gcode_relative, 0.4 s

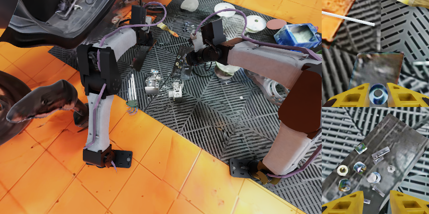R 509 -47 73, 54 31 -78, 49 -87 0, 28. L 648 202 49, 67 -9 -73, -13 -99 0, 17. Camera 75 68 565, 30 5 -95, 7 -100 -3

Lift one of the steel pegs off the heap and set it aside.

T1 G91 G1 X5.2 Y5.5 Z-12.8 A0.0 B0.0 C0.0 S28.6
T2 G91 G1 X7.5 Y0.6 Z-12.7 A0.1 B-0.1 C0.0 S0.0
